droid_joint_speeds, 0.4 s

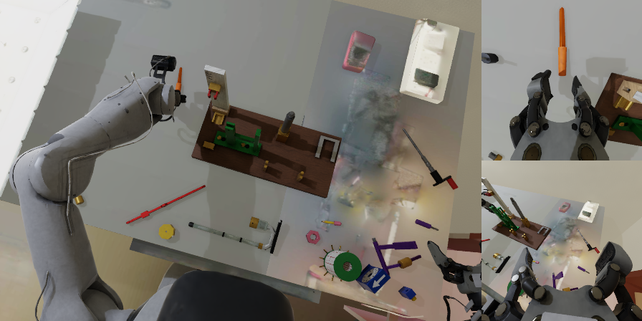R joints -92 -51 155 -122 0 -28 79, 353 -448 320, 89 37 -26, 38 -92 2, 121. L joints -29 -63 61 -70 -61 21 -25, 598 323 44, 40 9 -91, 19 -98 -1, 37. Camera 242 4 1031, 21 6 -98, 26 -97 0

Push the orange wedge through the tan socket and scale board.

[0.00, 0.00, 0.00, 0.00, 0.00, 0.00, 0.00, 0.00, 0.13, -0.05, -0.01, 0.15, 0.00, -0.05, 0.00, 0.70]
